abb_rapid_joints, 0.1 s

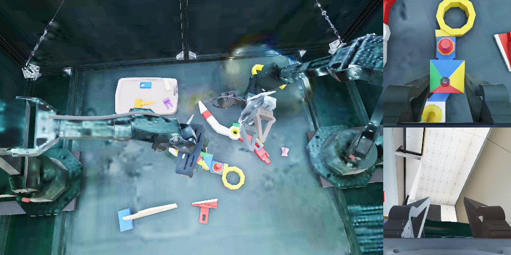R joints -41 22 33 74 111 -70, 19 -154 183, -95 27 15, 8 -26 96, 55. L joints 7 20 11 -12 42 -146, 15 -16 67, -11 -32 -94, -93 36 -1, 45. Camera -168 27 795, 37 -3 -93, -9 -100 -1
T_ROB_R: MoveAbsJ [-40.9,22.5,32.6,74.2,110.8,-69.7], vmax, fine, tool0;
T_ROB_R: g_MoveTo 54.8;
T_ROB_L: MoveAbsJ [6.5,19.8,10.5,-12.2,42.3,-146.4], vmax, fine, tool0;
T_ROB_L: g_MoveTo 44.7;

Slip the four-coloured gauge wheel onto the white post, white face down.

T_ROB_R: g_MoveTo 55.1;
T_ROB_L: MoveAbsJ [6.9,20.1,11.4,-13.5,40.9,-144.9], vmax, fine, tool0;
T_ROB_L: g_MoveTo 32.5;
